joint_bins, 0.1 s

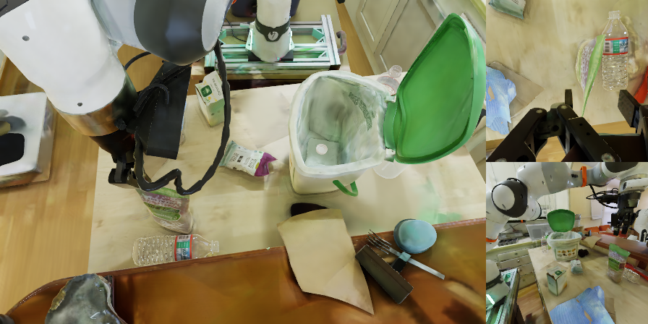R joints -18 45 -11 -37 9 80 68, 677 -273 289, -2 3 -100, 100 -6 -2, 54. Camera 923 -102 779, -46 0 -89, 1 100 -1

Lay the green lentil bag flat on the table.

129 127 127 125 129 130 130 154
